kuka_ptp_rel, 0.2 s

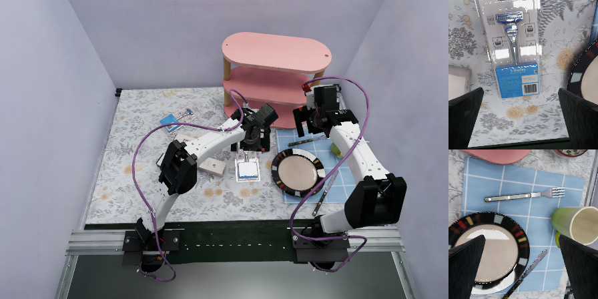R joints 6 83 73 -40 9 -10, 365 -301 198, 65 -10 -76, 13 -96 24, 91. L joints -52 128 120 -64 -15 -45, 318 -65 115, 39 -8 -92, -7 -100 6, 91. Camera -184 27 957, 51 1 -86, -1 -100 -2

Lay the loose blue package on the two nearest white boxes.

L: PTP_REL {A1 -0.32, A2 1.27, A3 -1.65, A4 1.24, A5 0.42, A6 -0.89}
